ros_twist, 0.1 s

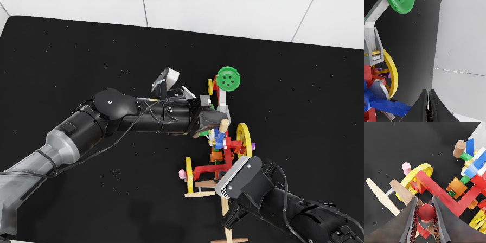R 243 -75 145, 41 57 -71, 81 -58 1, 13. L 347 -58 202, 20 -89 -41, 8 -40 91, 0. Camera 103 -8 800, 36 3 -93, 9 -100 0

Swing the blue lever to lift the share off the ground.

right_twist: {linear: {x: 0.000, y: 0.000, z: 0.000}, angular: {x: 0.00, y: 0.00, z: 0.00}}
right_gripper: {position: 0.000}
left_twist: {linear: {x: -0.024, y: -0.007, z: 0.000}, angular: {x: 0.00, y: 0.00, z: 0.00}}
left_gripper: {position: 0.000}
